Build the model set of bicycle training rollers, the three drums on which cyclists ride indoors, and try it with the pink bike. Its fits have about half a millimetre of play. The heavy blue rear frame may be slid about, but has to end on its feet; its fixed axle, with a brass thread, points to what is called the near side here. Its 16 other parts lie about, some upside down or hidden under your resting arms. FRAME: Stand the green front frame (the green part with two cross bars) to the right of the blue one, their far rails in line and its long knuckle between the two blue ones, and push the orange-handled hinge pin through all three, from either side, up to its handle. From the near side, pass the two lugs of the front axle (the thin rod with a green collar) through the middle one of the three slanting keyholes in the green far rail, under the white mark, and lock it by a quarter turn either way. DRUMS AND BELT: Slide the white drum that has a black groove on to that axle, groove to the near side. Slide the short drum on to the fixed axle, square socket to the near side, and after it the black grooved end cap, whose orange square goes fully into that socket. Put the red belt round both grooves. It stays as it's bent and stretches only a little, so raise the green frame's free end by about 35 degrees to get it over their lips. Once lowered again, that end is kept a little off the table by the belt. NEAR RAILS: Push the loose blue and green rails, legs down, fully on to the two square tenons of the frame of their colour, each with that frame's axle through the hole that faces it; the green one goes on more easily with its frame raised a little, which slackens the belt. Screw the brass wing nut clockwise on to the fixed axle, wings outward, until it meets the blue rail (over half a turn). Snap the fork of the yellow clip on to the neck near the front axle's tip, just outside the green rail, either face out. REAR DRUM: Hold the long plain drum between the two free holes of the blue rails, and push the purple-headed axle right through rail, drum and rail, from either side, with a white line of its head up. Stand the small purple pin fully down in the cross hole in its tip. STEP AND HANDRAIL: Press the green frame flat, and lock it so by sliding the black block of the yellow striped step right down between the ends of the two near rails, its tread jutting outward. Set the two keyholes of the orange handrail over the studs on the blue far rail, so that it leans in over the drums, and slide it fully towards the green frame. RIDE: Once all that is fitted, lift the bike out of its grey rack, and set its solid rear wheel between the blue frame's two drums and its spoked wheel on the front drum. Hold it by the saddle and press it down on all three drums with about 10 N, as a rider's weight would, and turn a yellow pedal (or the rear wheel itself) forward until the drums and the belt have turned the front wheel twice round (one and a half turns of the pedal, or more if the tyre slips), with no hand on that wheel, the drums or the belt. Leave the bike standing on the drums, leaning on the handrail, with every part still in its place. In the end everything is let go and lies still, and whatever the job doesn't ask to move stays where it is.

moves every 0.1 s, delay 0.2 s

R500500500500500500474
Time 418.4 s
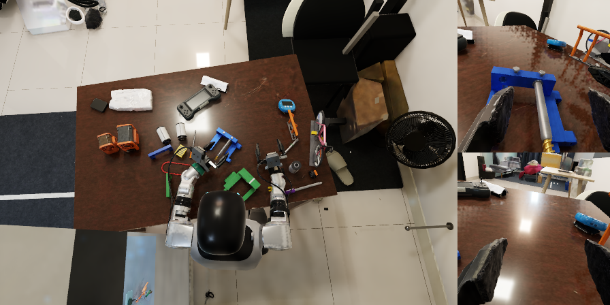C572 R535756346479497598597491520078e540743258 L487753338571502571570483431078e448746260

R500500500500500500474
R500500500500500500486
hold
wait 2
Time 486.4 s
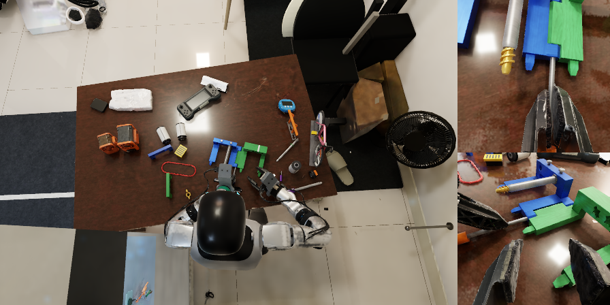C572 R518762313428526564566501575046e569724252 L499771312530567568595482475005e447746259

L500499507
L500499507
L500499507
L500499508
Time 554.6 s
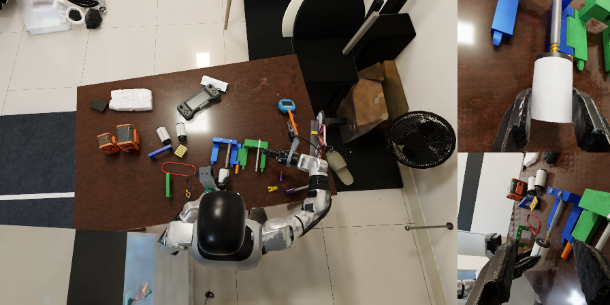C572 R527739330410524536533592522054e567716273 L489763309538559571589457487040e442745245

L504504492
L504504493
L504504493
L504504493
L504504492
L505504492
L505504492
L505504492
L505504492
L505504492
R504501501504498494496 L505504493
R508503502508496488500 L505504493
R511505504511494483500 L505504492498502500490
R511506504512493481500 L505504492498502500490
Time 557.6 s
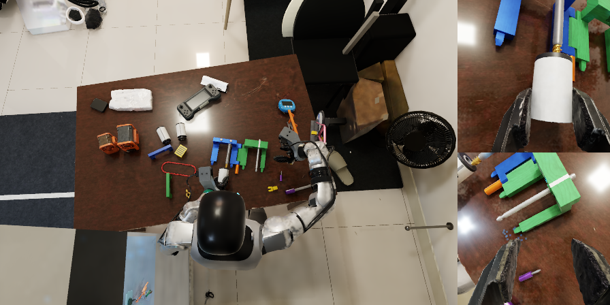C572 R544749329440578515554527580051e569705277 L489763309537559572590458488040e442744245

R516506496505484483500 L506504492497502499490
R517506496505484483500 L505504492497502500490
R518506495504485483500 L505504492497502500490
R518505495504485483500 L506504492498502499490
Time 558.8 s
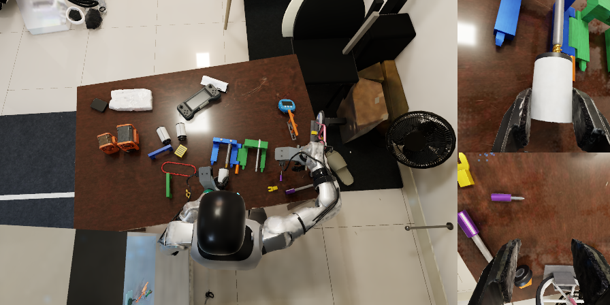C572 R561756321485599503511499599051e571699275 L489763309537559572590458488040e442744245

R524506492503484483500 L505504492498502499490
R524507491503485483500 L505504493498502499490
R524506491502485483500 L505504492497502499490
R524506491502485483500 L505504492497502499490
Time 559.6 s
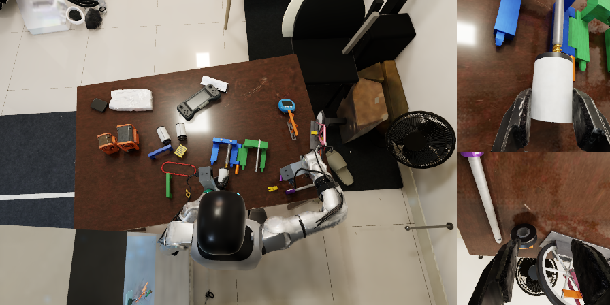C572 R576760315521597510472496596050e573696269 L489763309537559572590458488040e442744245

R511502497501495493500 L505504492497502500490
R511502496501495494500 L505504492497502500490
R513502495501495493500 L506504492497503499490
R513502496501495492500 L506503492498503499490
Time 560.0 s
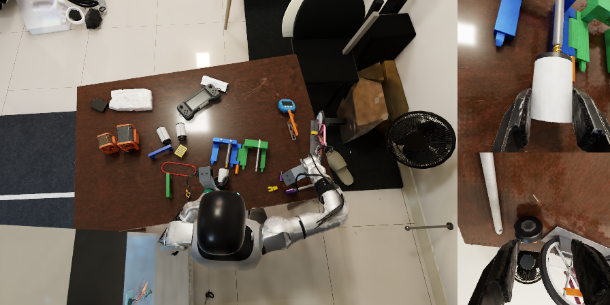C572 R578761314526596512465498594051e574696268 L488763309537559572590458488040e442744245

R513502496500494492500 L506503492498503499490
R511501497500496494500 L506503493498502499490
R509500498500498496500 L506503492498502499490
R506500498 L506504492498502499490
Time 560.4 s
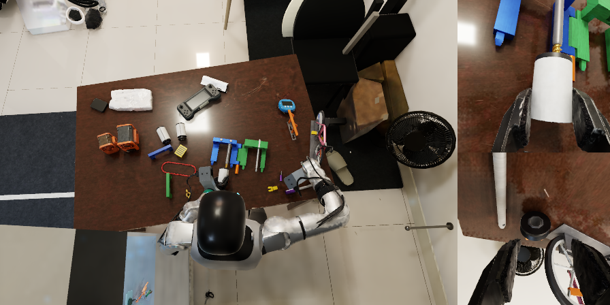C572 R581762313532594515459499591050e574695267 L489763309537559572590458488040e442744245

R506500498 L505504492498502499490
R505500498 L505504492498502499490
R505500498 L505504492497503499490
R505500498 L506504492497502499490
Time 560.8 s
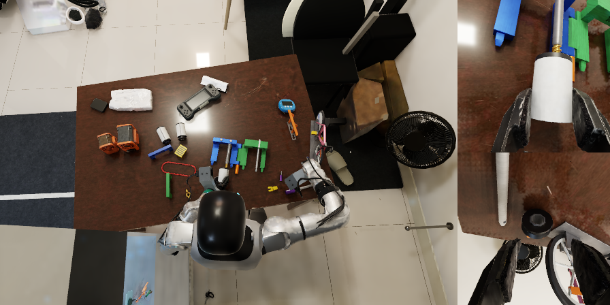C572 R581761313533593516458500591051e574695267 L489763309537559572590458488040e442744245

R506500498 L505504492497502499490
R506500498 L505504492498502499490
R506500498 L505504492498503499490
R506500498 L505504492498502499490
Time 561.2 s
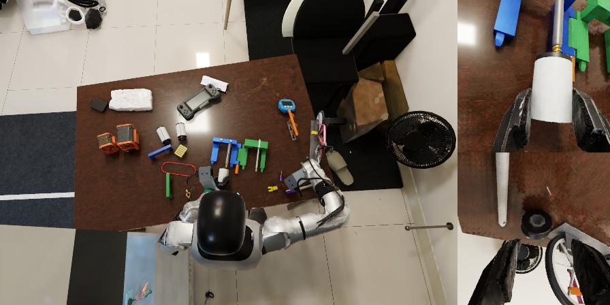C572 R581762313533593516457500590050e574695267 L489763309537559572590458488040e442745245

R506500498 L505504492497502500490
R506500498 L505504492497502499490
R505500499 L505504492497502499490
R503500499 L506504492498502499490
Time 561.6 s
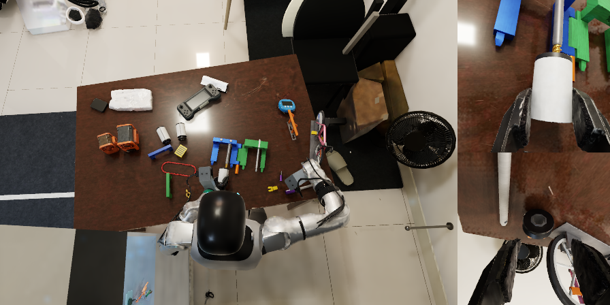C572 R581762313533593515457500590051e574695267 L488763309537559572590458488040e442744245

L506504492498502499490
L506504492498503499490
L505503493498502499490
L504503495
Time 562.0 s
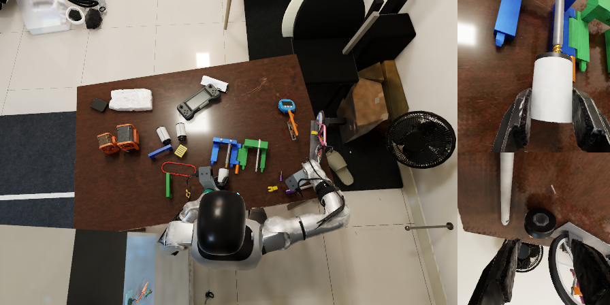C572 R582762313534593515457501590050e574695266 L489763309537559572590458488040e442744245

L504503495
L503503494
L505503493
L506504492498502499490
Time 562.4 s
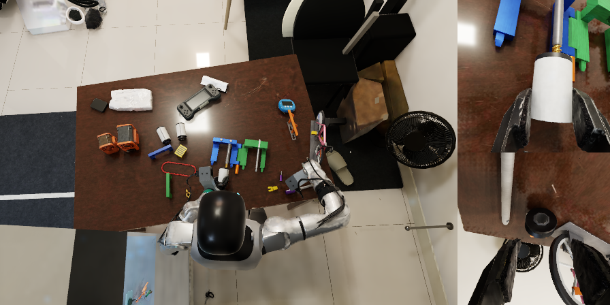C572 R582762313534593515457501590050e574695266 L489763309537559572590458488040e442744245

L506504492498502499490
L506504492498502499490
L506504492497502499490
L505504492497502499490
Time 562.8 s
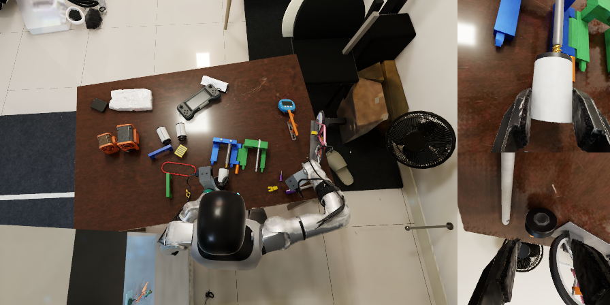C572 R582762312534593515457501590050e574695266 L489763309537559572590458488040e442744245

L505504492497502499490
L506503492498503499490
L506503492498503499490
L506503492498502499490
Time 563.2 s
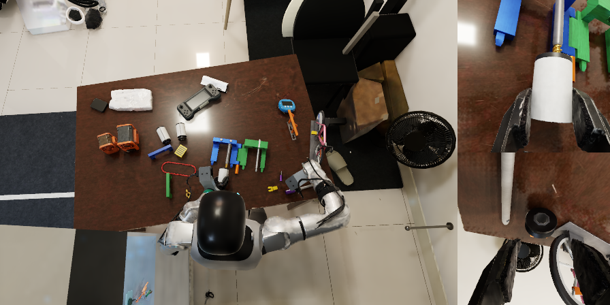C572 R582762312534593515457501590050e574695266 L489763309537559572590458488040e442744245

L505504492498502499490
L505504492498502499490
L505503492498502499490
L506504492497502499490
L506504492497503499490
L506504492497503499490
L506503492498503499490
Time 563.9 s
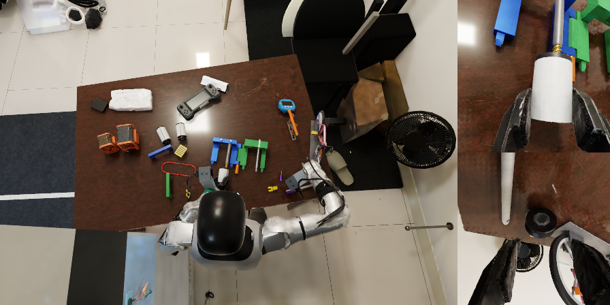C572 R582762312534593515457501590050e574695266 L489763309537559572590458488040e442744245

L505503492498502499490
L504503494
L504502495498501500490
L504502495
L504502494
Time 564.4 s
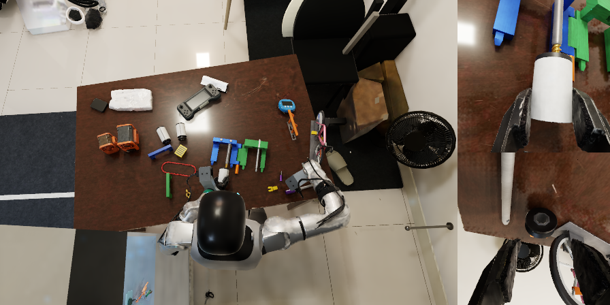C572 R582762312534593515457501590050e574695266 L489763309537559572590458488040e442744245

L505503493498502498490
L506503491498503498490
L507503492498503498490
L506503492498502499490
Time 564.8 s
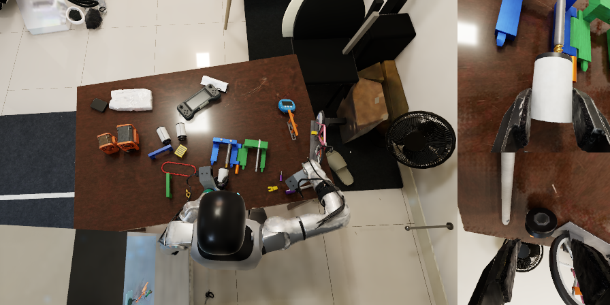C572 R582762312534593515457501590050e574695266 L488763309537559572590459488040e442745245

L506503492498502499490
L506503492498502499490
L505504492498502499490
L505504492498502499490
L506503492498502499490
L506503492497502499490
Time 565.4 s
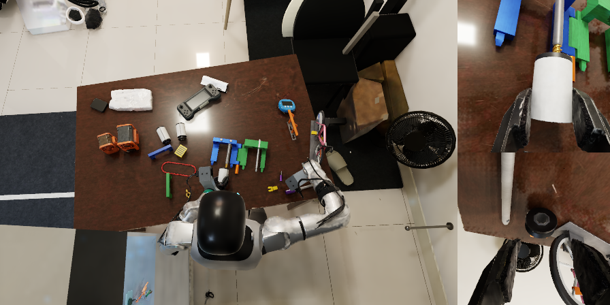C572 R582762312534593515457501590050e574695266 L489763309537559572590458488040e442744245

L505504492497502499490
L506504492498503499490
L506503492498503499490
L506503492498502499490
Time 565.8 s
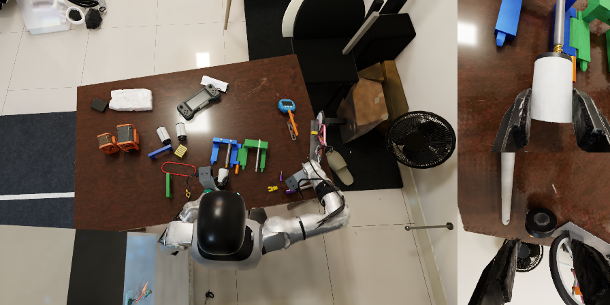C572 R582762312534593515457501590050e574695266 L488763309537559572590458488040e442744245

L505504492497502499490
L505504492497502499490
L505504492498502499490
L505503494
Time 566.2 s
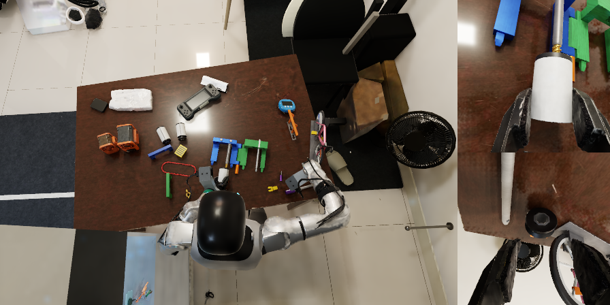C572 R582762312534593515457501590050e574695266 L489763309537559572590458488040e442744245

L504502495
L504502495
L503503495
L504503493
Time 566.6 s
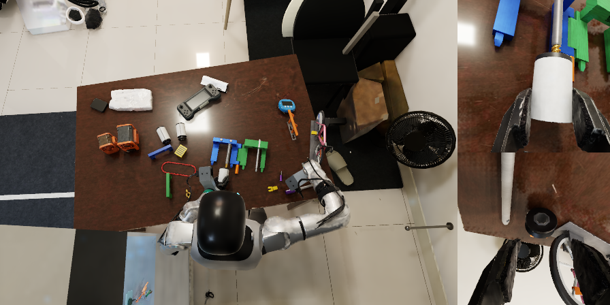C572 R582762312534593515457501590050e574695266 L489763309538559572590458488040e442744245

L506504492498502499490
L506503492498502499490
L506504492498502499490
L506504492498502499490
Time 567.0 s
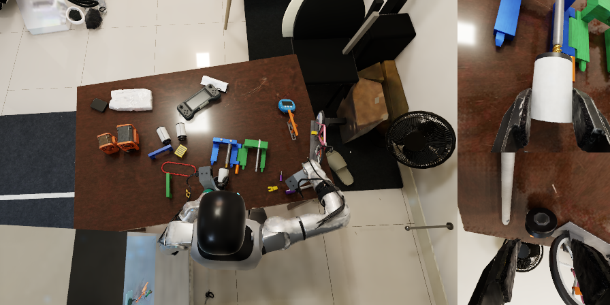C572 R582762312534593515457501590050e574695266 L489763309537559572590458488040e442744245

L506504492498502499490
L505504492497502499490
L505504492497502499490
L505504492497502499490
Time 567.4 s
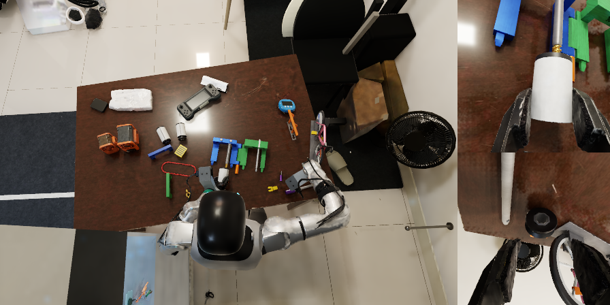C572 R582762312534593515457501590050e574695266 L489763309537559572590458488040e442744245

L505504492498503499490
L506503492498503499490
L506503492498502499490
L505504492497502499490
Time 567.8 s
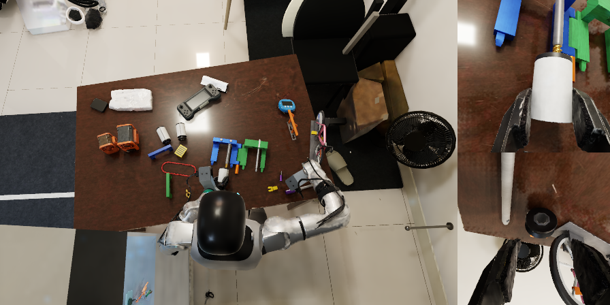C572 R582762312534593515457501590050e574695266 L489763309538559572590458487040e442744245

L505504492497502499490
L506504492497502499490
L505503492498502499490
L505503492498502499490
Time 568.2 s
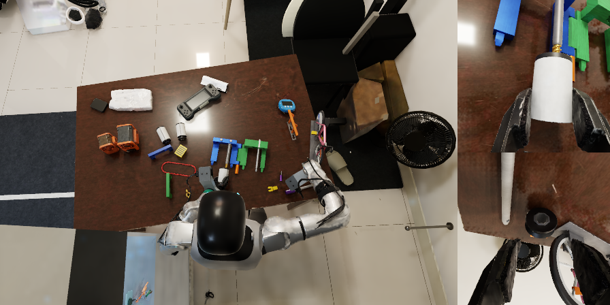C572 R582762312534593515457501590050e574695266 L489763309537559572590458488040e442744245

L505503494
L504502495499502499490
L504502495
L504502494
L505503493497502499490
L506504491497502499490
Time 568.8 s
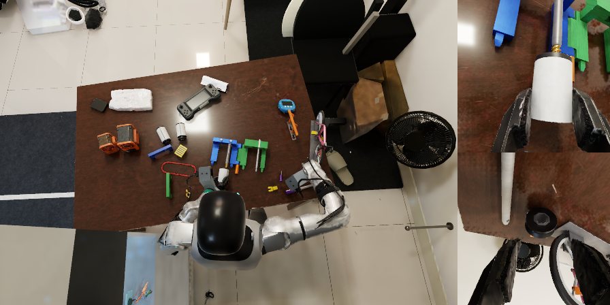C572 R582762312534593515457501590050e574695266 L489763309538559572590458487040e441744245

L506504492497502499490
L506504492498502499490
L506504492498502499490
L506504492498502499490
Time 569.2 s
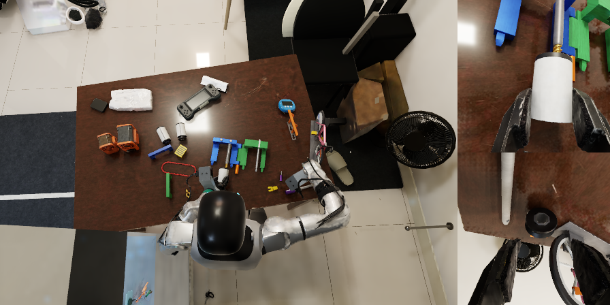C572 R582762312534593515457501590050e574695266 L488763309537559572590458488040e441744245

L505504492498502499490
L505504492497502499490
L505504492497502499490
L505504492497502500490
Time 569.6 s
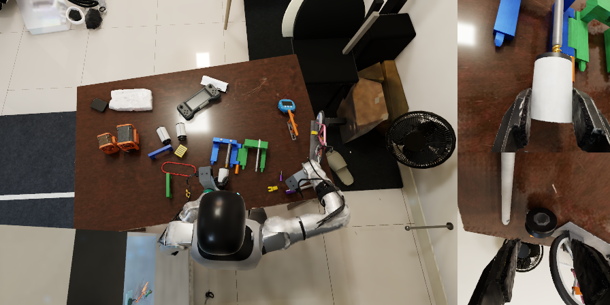C572 R582762312534593515457501590050e574695266 L489763309538559572590458488040e442744245

L506504492498503499490
L506503492498503499490
L506503492498503499490
L505504492497502499490
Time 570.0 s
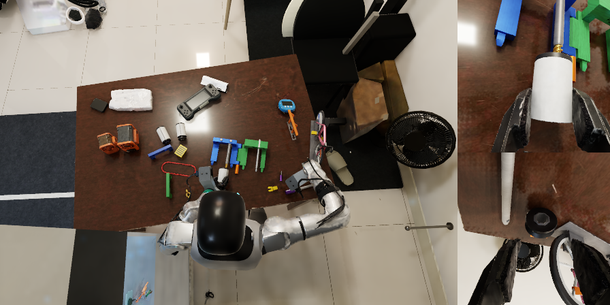C572 R582762312534593515457501590050e574695266 L489763309537559572590458488040e442744245

L505504492497502499490
L505504492498502499490
L506503492498502499490
L506503492498502499490e513503490
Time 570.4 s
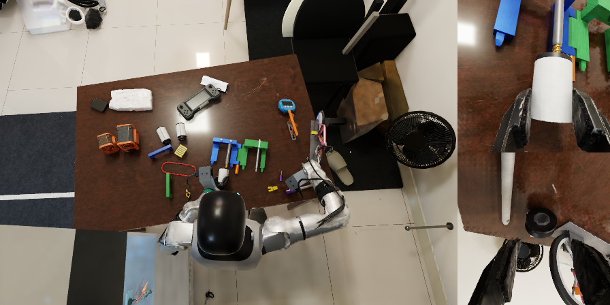C572 R582762312534593515457501590050e574695266 L489763309538559572590458488040e443745244

L505504492498502499490e526505484
L504504493498502500490e508501493
L501504494498503502490e509501494
L505504492498503500490e492498502
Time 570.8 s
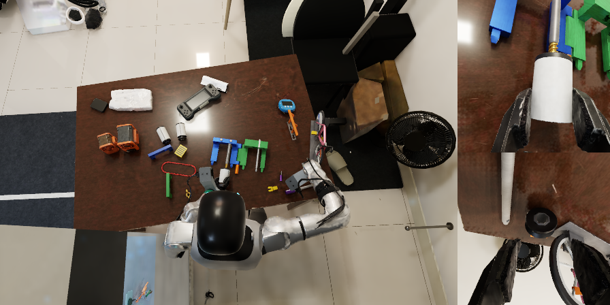C572 R582762312534593515457501590050e574695266 L489763309538558572589456488040e446745242

L508503491497503498490e509501493
L505503492498503500490e491498501
L508502492497503498490e509501494
L505504492498502500490e491498500
